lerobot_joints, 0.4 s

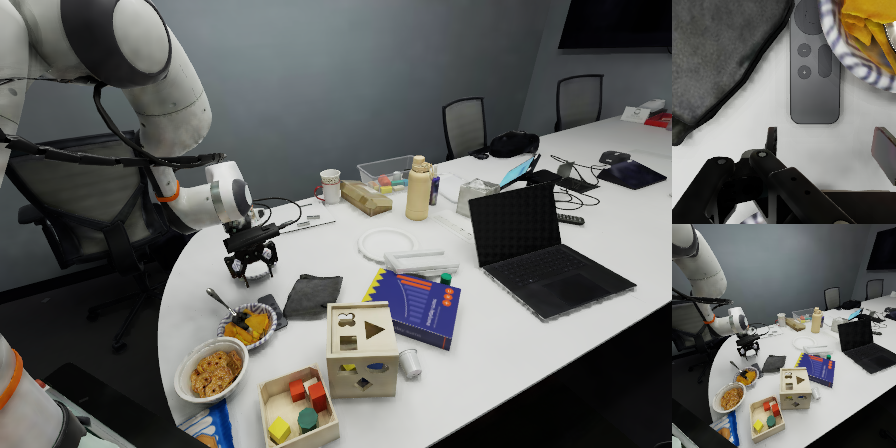R joints 2 37 9 -121 -32 147 -18, 515 88 74, -9 -20 -98, -80 59 -5, 69. Camera 23 -415 646, 77 38 -51, 42 -91 -5
{"j1.pos": 1.7, "j2.pos": 37.1, "j3.pos": 9.4, "j4.pos": -120.9, "j5.pos": -32.0, "j6.pos": 147.4, "j7.pos": -17.6, "grip.pos": 78}

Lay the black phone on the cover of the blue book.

{"j1.pos": -1.1, "j2.pos": 38.7, "j3.pos": 11.4, "j4.pos": -118.7, "j5.pos": -29.1, "j6.pos": 144.7, "j7.pos": -22.7, "grip.pos": 78}
